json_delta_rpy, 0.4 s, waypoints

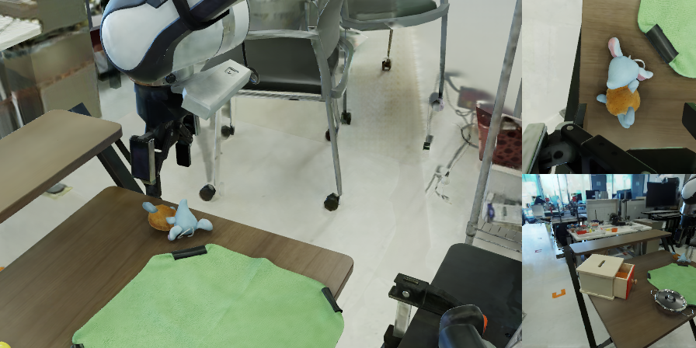R 746 -161 92, 0 1 -100, -20 98 1, 89. Camera 207 425 601, 46 -71 -54, -84 -54 0

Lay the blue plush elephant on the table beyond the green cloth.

{"done": true}
